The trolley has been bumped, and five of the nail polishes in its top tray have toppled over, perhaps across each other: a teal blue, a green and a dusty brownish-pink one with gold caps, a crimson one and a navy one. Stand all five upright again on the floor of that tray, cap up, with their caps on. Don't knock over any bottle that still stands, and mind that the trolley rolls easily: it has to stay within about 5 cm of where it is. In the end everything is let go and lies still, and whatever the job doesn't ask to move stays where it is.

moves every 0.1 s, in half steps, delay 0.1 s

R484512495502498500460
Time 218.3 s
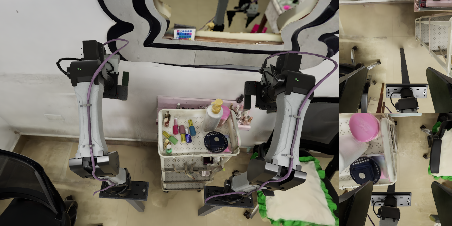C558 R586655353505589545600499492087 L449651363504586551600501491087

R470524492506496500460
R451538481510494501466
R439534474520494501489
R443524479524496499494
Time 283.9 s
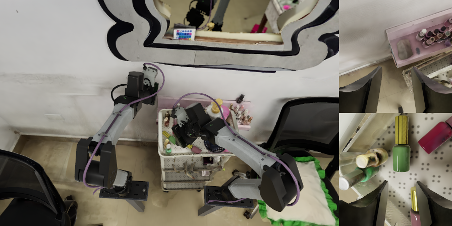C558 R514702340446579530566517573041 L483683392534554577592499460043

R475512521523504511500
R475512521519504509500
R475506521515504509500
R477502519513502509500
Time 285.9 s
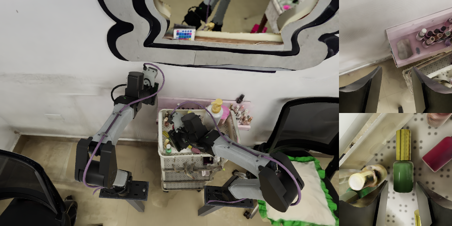C558 R509709343442571540566512574041 L483683392534554577592499460043

hold
R502502500498500498475
R502502500498500498475
R502502500500500500484
R502500500500500500489
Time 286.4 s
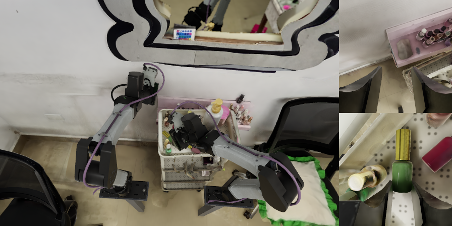C558 R509709343442571540567512574027 L483683392534554577592499460043

R502500500500500500489
R502500500500500498489
R504488500500500500490 L504498494494496496495
R506474502502502502490 L509498488488494493495
R516460503510504507490 L519496479479488487500
R524448505515506513490 L528490472471482482500
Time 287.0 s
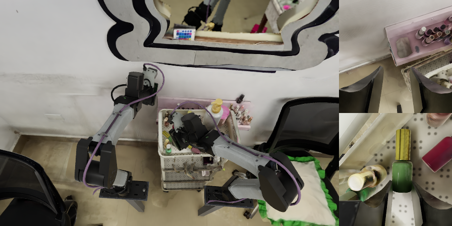C558 R509709342443571540567512574027 L483685390533558575592496462038

R536436508527512520490 L538480466467478478500
R543438513531516522490 L543480456463474476500
R543434517539520518490 L543484448458472473500
R536424526545524519490 L544488442454470473500
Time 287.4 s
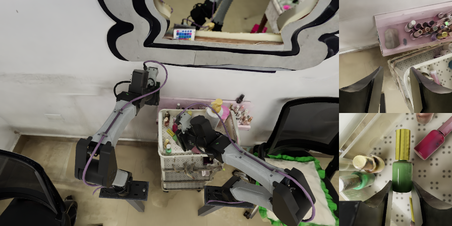C558 R516702341440562551570509571027 L489682385533565568594481473039

R528426540549528515490 L546488439454470473500
R523434549549530511490 L546488433452470473500
R504454560545528515490 L548486431452470473500
R490464566543522519490 L548486431453468475500
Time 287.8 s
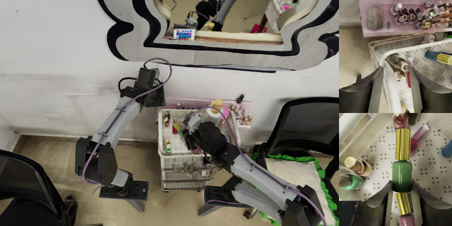C558 R520697346446548569578498563027 L496680377533575558593466490038

R487464555535516518490 L535488448465476482500
R481454549531510518490 L533490452467478482500
R480440541529508518490 L529488458469480484500
R480444535527506518490 L535486458471482484500
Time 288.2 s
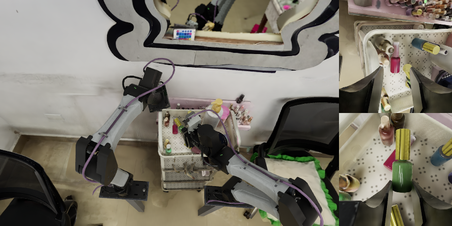C558 R519697352449539576582496557027 L500680370533581549591458507038

R484456527521504513490 L530486466477486487500
R489462519517502511490 L528486470481488487500
R491466513513502509490 L526488473481490487500
R493468510513502509490 L528486474483492487500
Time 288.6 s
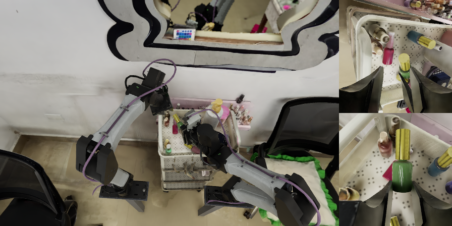C558 R518695354449535579583496556027 L502680367533583544588456518038

R495472510512500507490 L530484474483494487500
R496472508512500507490 L528484476485496489500
R496476508510500507490 L529488478485496489500
R498482506508500504490 L529492480485496489500
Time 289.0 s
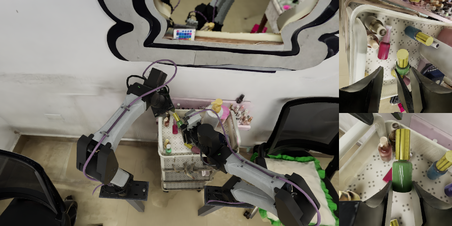C558 R517693355448531580583496555027 L504680365534585541586454523038

R500488502 L525492481487496489500
R502494500 L521490485490498491500
R502496500 L517488487492500492500
L517488487494502494500
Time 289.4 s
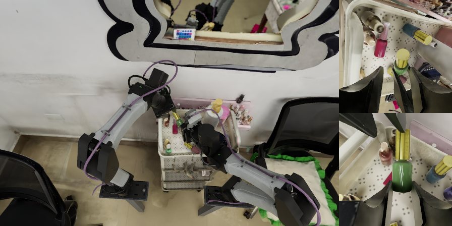C558 R517692355448529580583496555027 L506680364535585539584453527038

L515488487494502494500
L515488487494502494500
L513488489494502496500
L508490492
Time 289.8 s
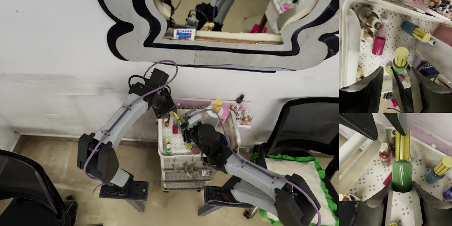C558 R517692355448529580583495555027 L507679363537585538583452527038

L504496496
hold
hold
hold
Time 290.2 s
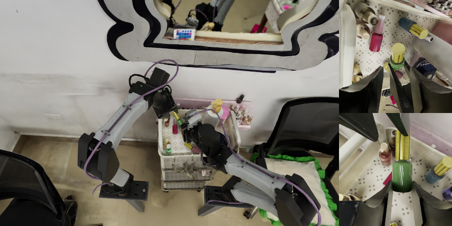C558 R517692355448529580583495555027 L508679363537585536583452528038

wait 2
L508512504502502502500
L514522507504504502500
L515524509
L511528515
L509530521506498502500
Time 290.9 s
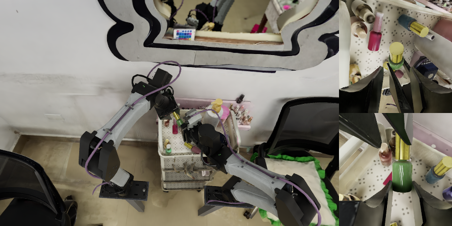C558 R517692355448529580583495555027 L510681362538586535584452526038

L507532520506498502500
L507530520506498502500
L503526518506498502500
L503526520506496502500
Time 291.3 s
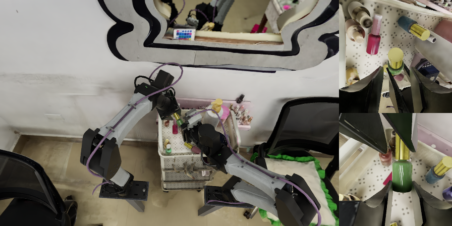C558 R517692355448529580583495555027 L511683363538586534584453526038

L503528520506496502500
L503528518506496502500
L501522516506496502500
L499518516506496502500
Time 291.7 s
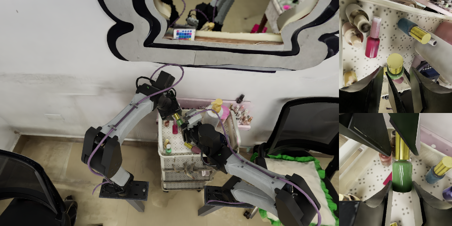C558 R517692355448529580583495555027 L512685363538586534584453526038

L497514514506498502500
L497514514506498502500
L495514514506498502500
L495514514506496502500
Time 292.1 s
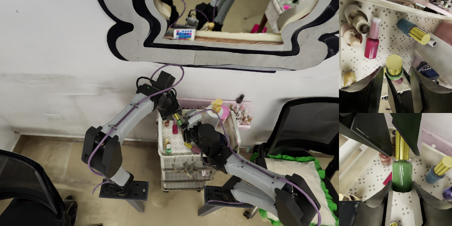C558 R517692355448529580583495555027 L512685364538586534584452526038

L495512512504496502500
L495508510
L498502508
L498502504
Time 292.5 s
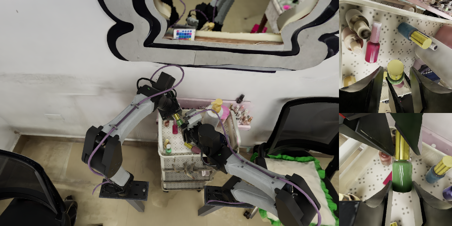C558 R517692355448529580583495555027 L512687365537585536584452526038

hold
hold
hold
hold
L498502498500500500470
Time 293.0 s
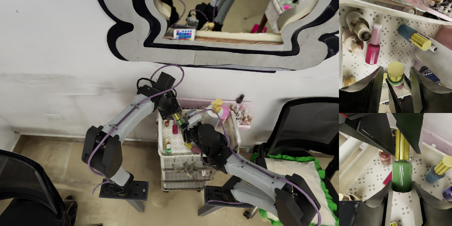C558 R517692355448529580583495555027 L512687365537585537584452526038

L498502498500500500470
L500500498500500500483
L500498500500500500490
L500498500500500500490
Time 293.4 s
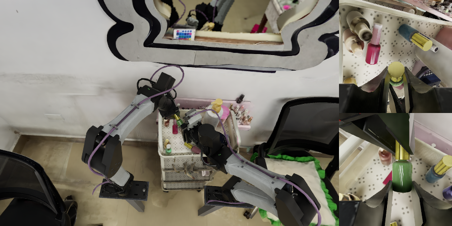C558 R517692355448529580583495555027 L512687365537585537584453526019

L500498500500500500490
R498498500500500500526
R500498500500500500526
R500498500500500500520
hold
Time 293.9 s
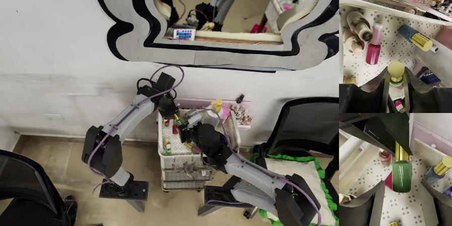C558 R517692355448529580583495555051 L512687365537585537584453526019

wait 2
R506494492
R511488483
R524482467492498498500
R533484456484496495500
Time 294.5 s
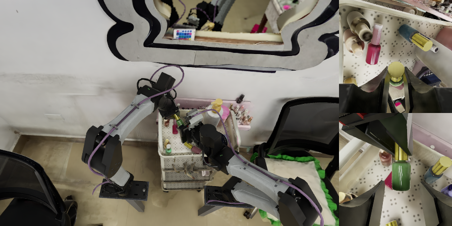C558 R518688354448527581583496555051 L512687365537585537584453526019

R548496443472492492500 L504498498506504500490
R560514433463488488500 L506500496510508503490
R550534443461488488500 L506500496510508503490
R550546443459484488500 L512500497518512503490
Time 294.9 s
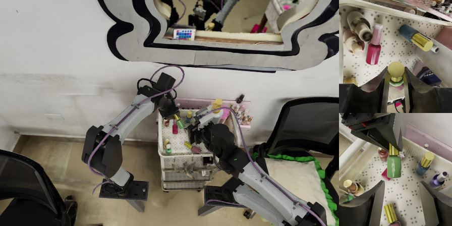C558 R528680348448530580584498555051 L512688365536586536585453525019

R556550441457480489500 L514496499526516504490
R563542444458480491500 L516492499530518504490
R563530456470478496500 L520482501536520502490
R556520467484476499500 L522474503542520501490
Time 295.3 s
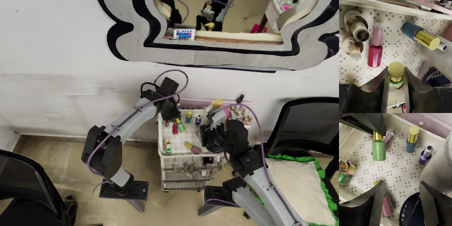C558 R541682345451543575584503553051 L514691363536585539588455516019

R553520477492476504500 L522476505542520501490
R545508493506478504500 L524476505544522503490
R535494510518480507500 L528476508548524503490
R517492513518480507500 L526474508544520501490
